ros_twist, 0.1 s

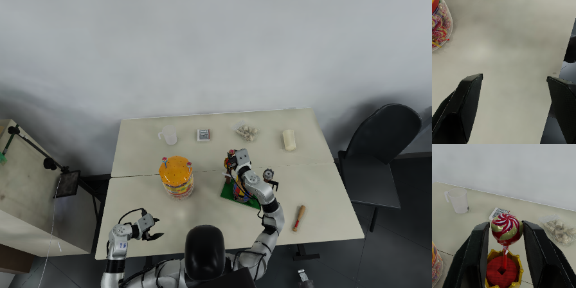R 434 -110 300, 91 36 -19, 37 -93 1, 26. L 188 207 135, 28 -72 -64, -93 -38 1, 56. Camera -106 -13 1159, 57 -3 -82, -5 -100 0

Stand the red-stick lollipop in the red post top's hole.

right_twist: {linear: {x: 0.004, y: -0.002, z: -0.027}, angular: {x: 0.00, y: 0.00, z: 0.00}}
right_gripper: {position: 0.000}
left_twist: {linear: {x: 0.000, y: 0.000, z: 0.000}, angular: {x: 0.00, y: 0.00, z: 0.00}}
left_gripper: {position: 0.056}
